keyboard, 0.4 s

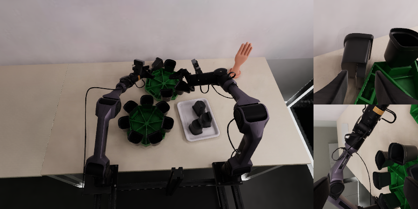R 87 759 569, -91 38 13, 39 92 0, 94. L -48 935 815, 59 33 73, 80 -15 -58, 37. Camera 1010, -1 86 50, 100 1 0

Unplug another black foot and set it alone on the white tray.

L> x1
